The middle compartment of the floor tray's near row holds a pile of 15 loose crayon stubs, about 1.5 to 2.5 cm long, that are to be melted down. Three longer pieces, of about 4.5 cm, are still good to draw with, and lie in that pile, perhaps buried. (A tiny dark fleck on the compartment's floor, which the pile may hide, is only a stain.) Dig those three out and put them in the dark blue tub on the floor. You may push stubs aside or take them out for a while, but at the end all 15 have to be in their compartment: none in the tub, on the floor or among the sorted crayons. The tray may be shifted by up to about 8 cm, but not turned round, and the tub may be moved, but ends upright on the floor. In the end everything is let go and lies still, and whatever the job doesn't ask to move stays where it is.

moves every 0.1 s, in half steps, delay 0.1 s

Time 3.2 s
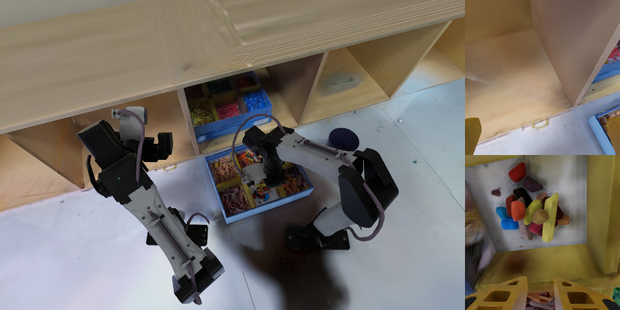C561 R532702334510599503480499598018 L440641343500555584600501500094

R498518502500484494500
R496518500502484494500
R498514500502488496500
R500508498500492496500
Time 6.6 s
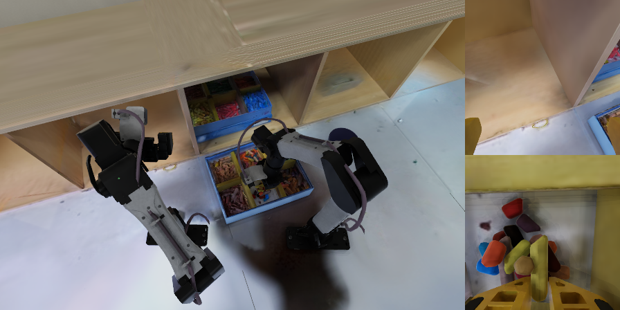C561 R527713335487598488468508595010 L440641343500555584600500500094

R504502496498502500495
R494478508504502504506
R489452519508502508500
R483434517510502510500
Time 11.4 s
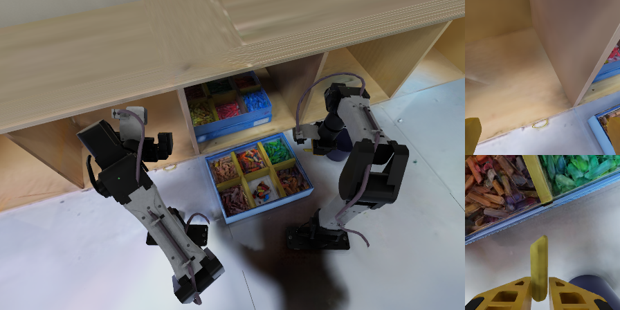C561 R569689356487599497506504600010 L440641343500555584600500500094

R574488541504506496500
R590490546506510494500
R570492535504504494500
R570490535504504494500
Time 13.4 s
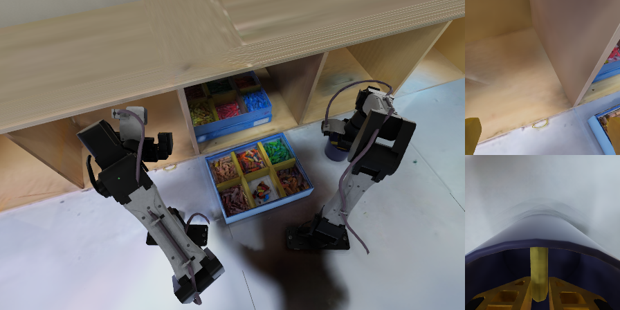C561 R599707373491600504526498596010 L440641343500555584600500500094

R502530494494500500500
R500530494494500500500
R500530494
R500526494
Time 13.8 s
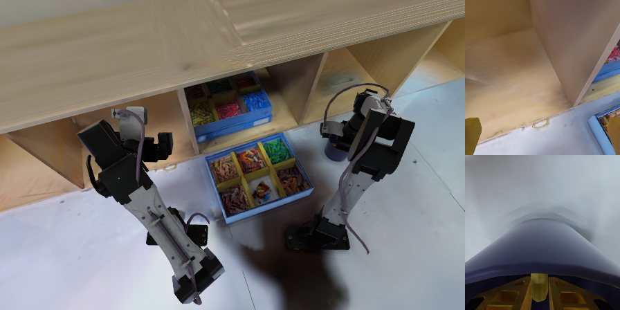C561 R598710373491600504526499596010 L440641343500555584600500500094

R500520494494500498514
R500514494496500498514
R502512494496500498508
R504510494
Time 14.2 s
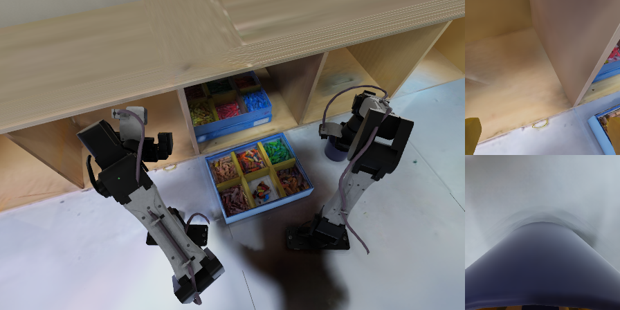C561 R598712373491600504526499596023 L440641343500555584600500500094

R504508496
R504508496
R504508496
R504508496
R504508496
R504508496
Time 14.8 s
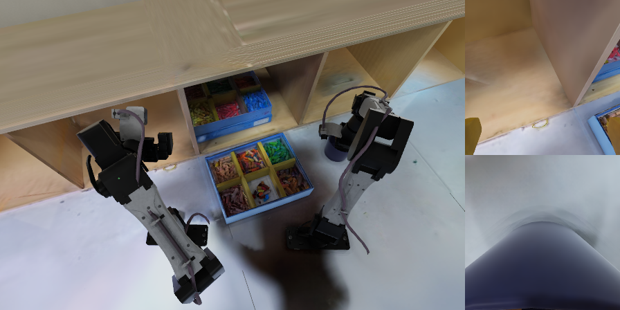C561 R598712372491600503527499596023 L440641343500555584600500500094

R502506496
R502504498
hold
hold
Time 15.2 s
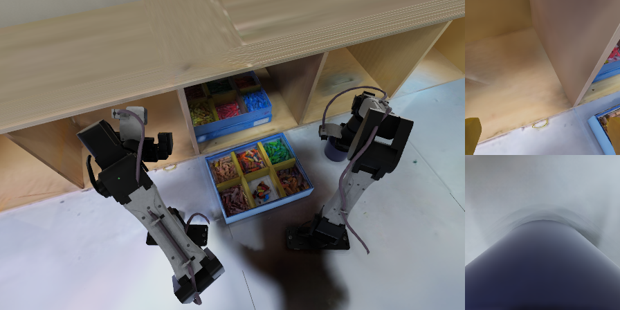C561 R598713372492600502527500596023 L440641343500555584600500500094

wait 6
R505470512506500498500
R511440524512500495500
R521392525516502493500
R529352525518504493500
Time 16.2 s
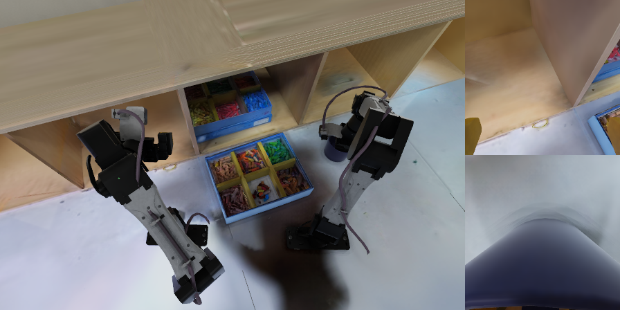C561 R598711372491600500526502596023 L440641343500555584600500500094

R498342506520496491495
R466350492522490489495
R443396473518486491500
R431436471516482491500
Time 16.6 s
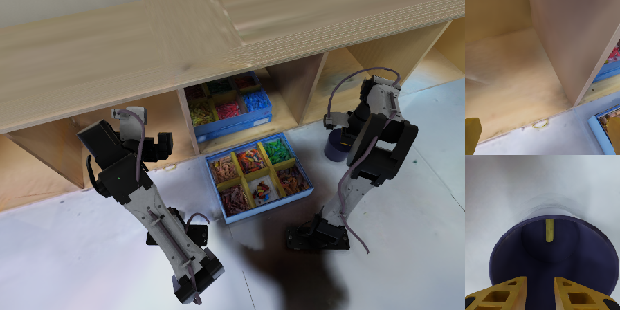C561 R596692370493600503524499597019 L440641343500555584600500500094

R428472457510484494500
R448486462504490496500
R452486466508492496500
R446486462508492496500
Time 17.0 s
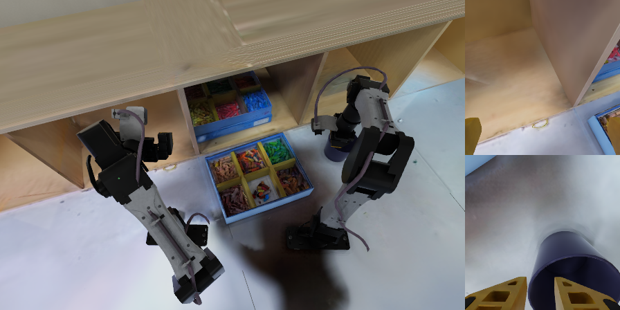C561 R584689364495600504514497599019 L440641343500555584600500500094

R432486453508488496500
R448484468510492496500
R450486468508494496500
R444490463508494496500
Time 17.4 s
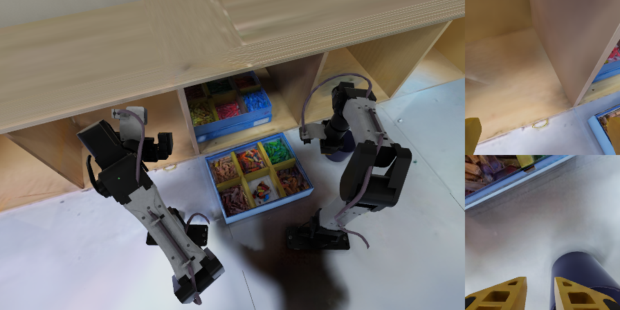C561 R574689357496600504506496600019 L440641343500555584600500500094

R434492455508490498500
R450488466508494498500
R455488470508496498500
R452492466506496498500
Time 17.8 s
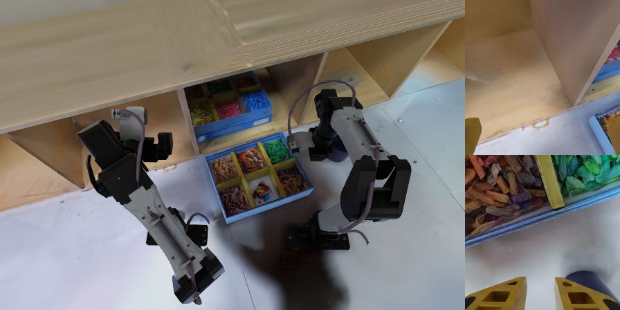C561 R564689351497600504499496600019 L440641343500555584600500500094

R444492461506494500500
R444492461508494500500
R444492459506494500500
R444494459506496500500
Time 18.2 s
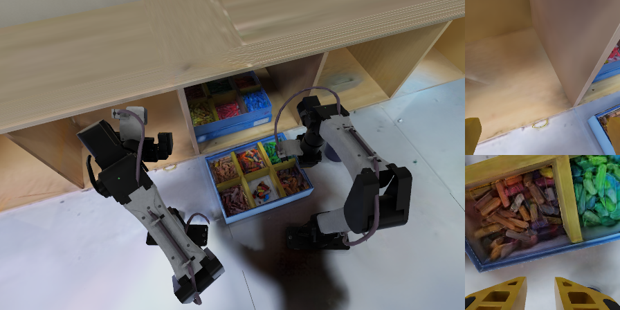C561 R555690345498600504491496600019 L440641343500555584600500500094

R444494461506496500500
R446494458504498500500
R446498458504496500500
R446500460504496500500
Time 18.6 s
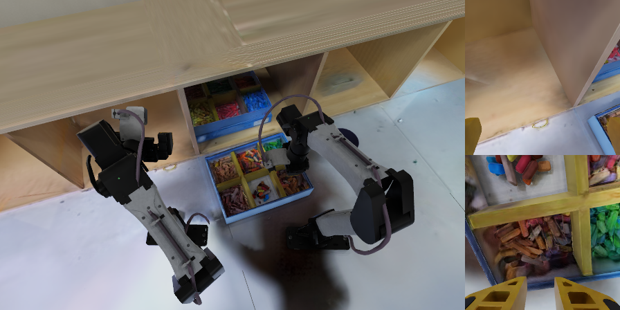C561 R544690339499600504483495598019 L440641343500555584600500500094

R446504458504494500500
R446504462504496502500
R463522474504496500500
R479536487502498498500
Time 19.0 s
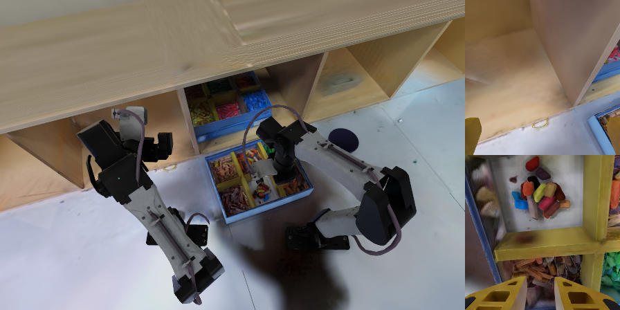C561 R535692332499600504475496597019 L440641343500555584600500500094

R494542490498498494500
R498528494498498494500
R498522496
R496520498500498498500
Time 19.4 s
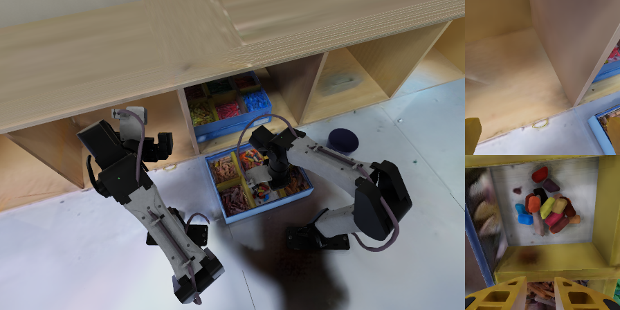C561 R533698330502600503473498596019 L440641343500555584600500500094

R498522496500496496500
R500520496
R500518496500496498500
R498516498
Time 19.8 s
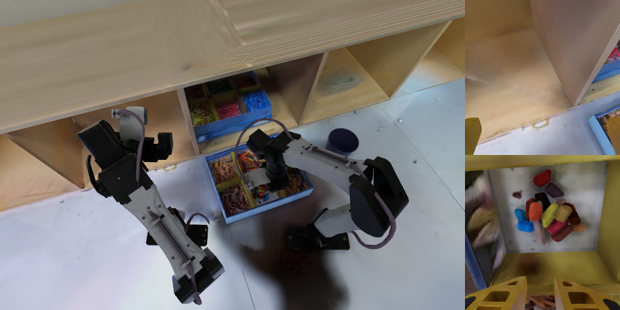C561 R532702330504600502472499596019 L440641343500555584600500500094

R498516498500496498500
R498514498
R500510498
R500504498
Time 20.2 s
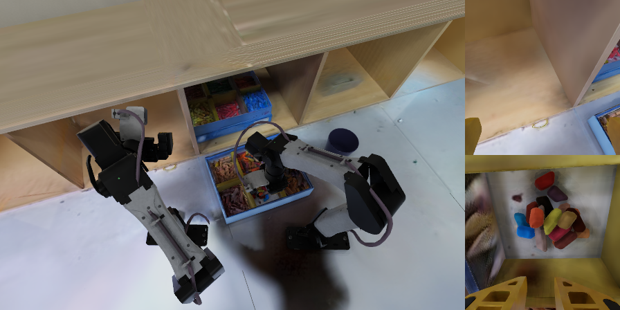C561 R532704329505600501471500596019 L440641343500555584600500500094

hold
hold
hold
hold
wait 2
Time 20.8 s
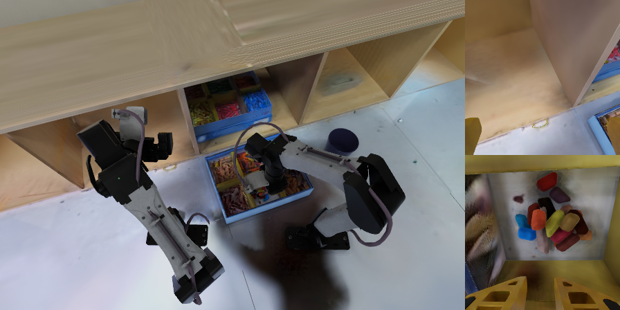C561 R532705329505600501470501595019 L440641343500555584600500500094

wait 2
R500510500498502504500
R498520500496504506500
R502528500494504506500
R502532498494502504500
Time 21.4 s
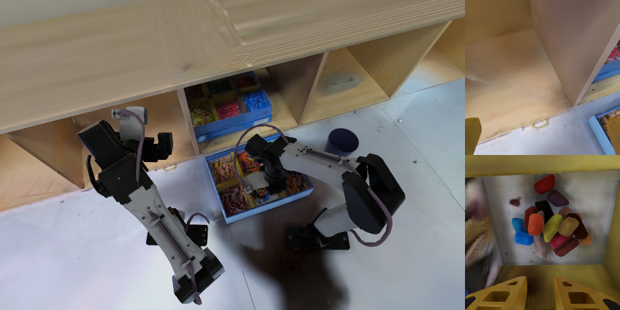C561 R532707329504600502470499595019 L440641343500555584600500500094

R502536496492502502500
R502538494492500502500
R504532494492500502500
R504526494492502500500
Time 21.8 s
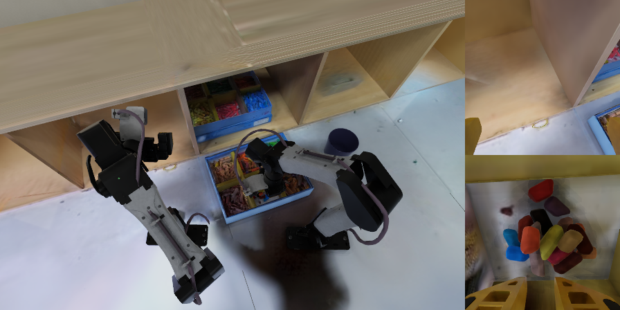C561 R531712330502600503471498596019 L440641343500555584600500500094

R502520496492502500500
R502516496494502500500
R498510492493500512500
R492504490493500520500
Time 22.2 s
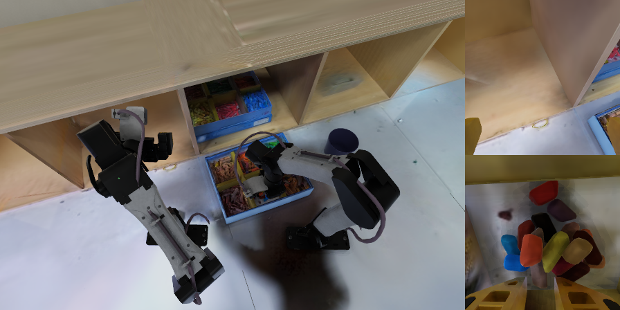C561 R532714329502600502471499596019 L440641343500555584600500500094

R485504487491504524500
R479502485489508523500
R481510483487506517500
R487518481484504511500
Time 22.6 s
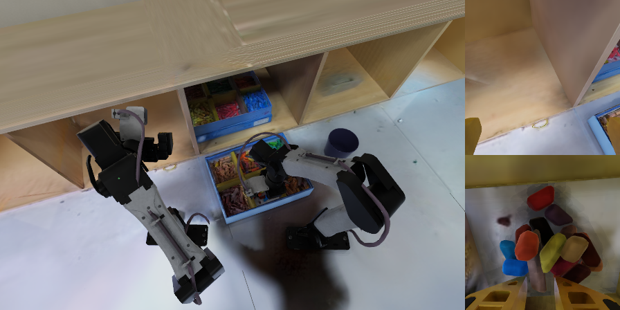C561 R530715329495600502472496596019 L440641343500555584600500500094

R493518482486502505500
R495518480488500503500
R497516480488500501495
R499516480488502501495
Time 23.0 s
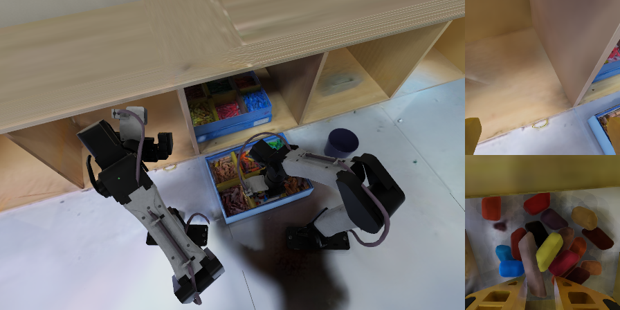C561 R530715330493600503473495596017 L440641343500555584600500500094

R499516480486502501493
R501516478486500501494
R499516478486500501495
R499516478486500501495
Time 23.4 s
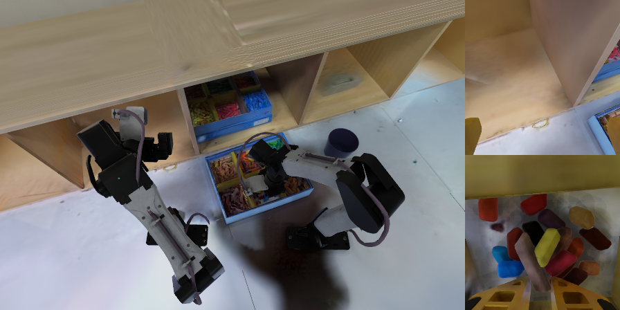C561 R530715330493600504473495596013 L440641343500555584600500500094

R499516478486500501495
R489490488492500506506
R480466501496500510500
R476470503482502509500
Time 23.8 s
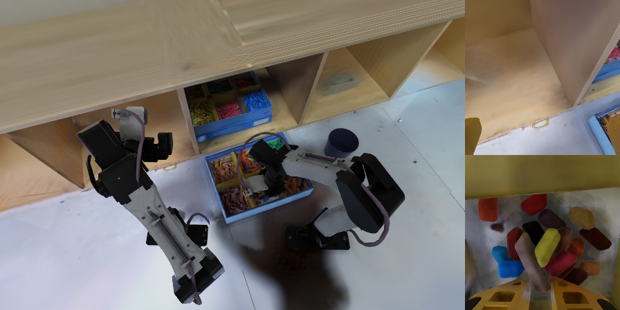C561 R530715330494600503473496596013 L440641343500555584600500500094

R470476511470504509500
R469484515462504506500
R478490511458502502500
R476486511460500502500
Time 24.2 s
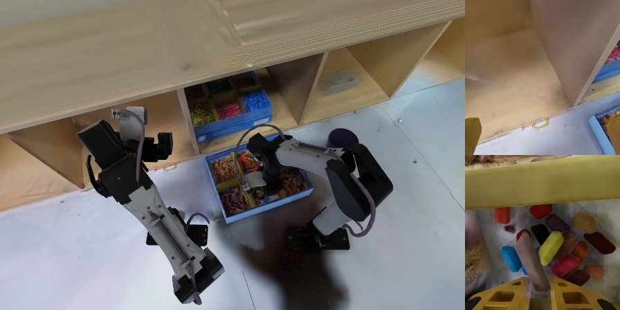C561 R529713329496599486475512596013 L440641343500555584600500500094

R477486513462500504500
R477486513462502504500
R479488513462502502500
R479490515462502502500
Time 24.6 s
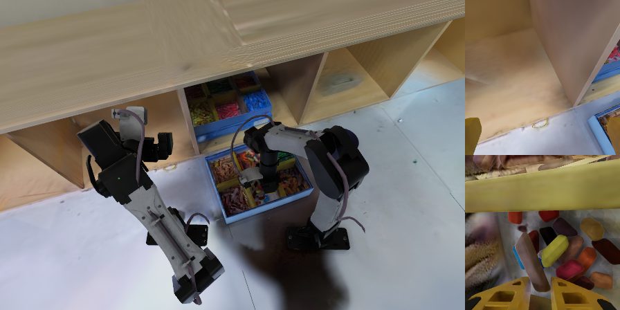C561 R528711328502593464477535591013 L440641343500555584600500500094

R481490515462502502500
R486486509472502503500
R490482502482504507500
R490478504492504508500
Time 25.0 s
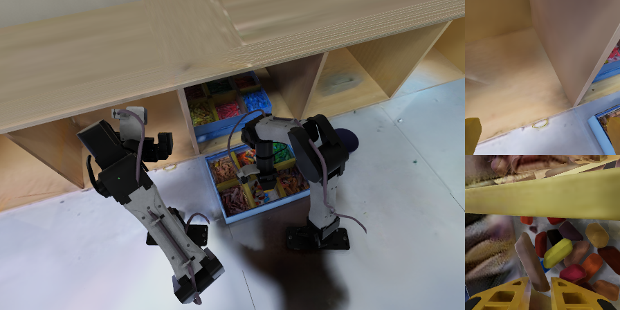C561 R527710328507585448479552582013 L440641343500555584600500500094

R488478511498504510500
R490476508515500511500
R496470504531496513500
R498460502543498514500
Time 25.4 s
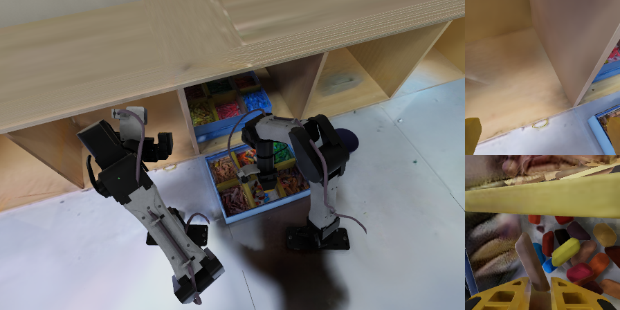C561 R527708328505586449477550583013 L440641343500555584600500500094

R502456500545500512500
R500458502545502510500
R502460504543504510500
R504478502526504505500
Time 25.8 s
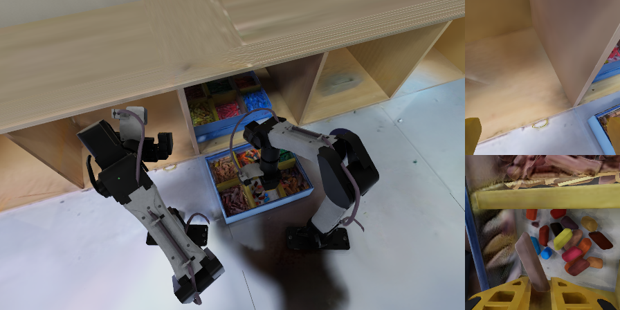C561 R527702328498596473472525593013 L440641343500555584600500500094

R506498502512506499500
R504514500500504496500
R504512498498504496500
R500508498
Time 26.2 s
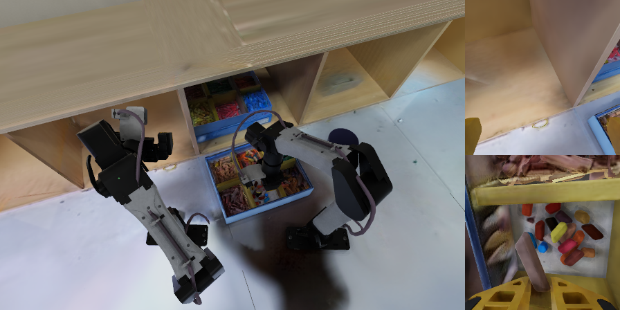C561 R527701328496598482472516595013 L440641343500555584600500500094

R500508498
R500506498
R500506498
R500506498
R500506498
R500506496
R500506498
R500504498
